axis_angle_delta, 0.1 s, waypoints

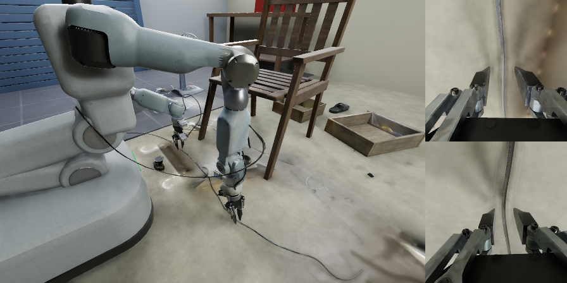R 330 -399 27, 3 -24 -97, 99 10 1, 27. L 368 272 12, 0 4 -100, -100 -7 0, 33. Camera -50 -777 783, 46 70 -54, 84 -55 0

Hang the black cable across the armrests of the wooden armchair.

right position: -0.1 0.0 -0.2; rotation: 0.19 0.05 0.98 0.8; gripper: 2.5
left position: -0.1 0.0 -0.2; rotation: 0.05 0.02 1.00 0.7; gripper: 3.2
